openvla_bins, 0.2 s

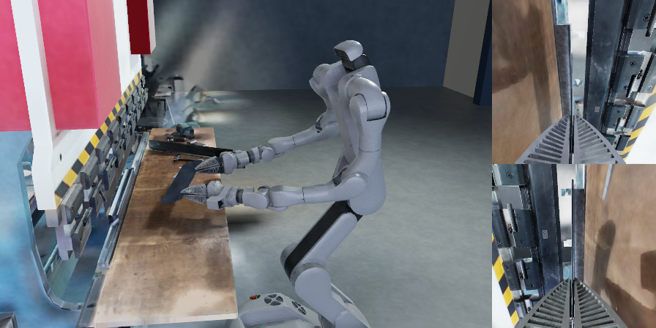R -216 25 2140, -91 23 -35, 11 94 33, 2. L -247 115 1897, -92 -3 39, -11 -94 -33, 3. Base. Camera 838, 0 -94 -34

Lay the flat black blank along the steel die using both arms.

128 128 128 128 128 128 0 128 128 128 128 128 128 0 135 124 129
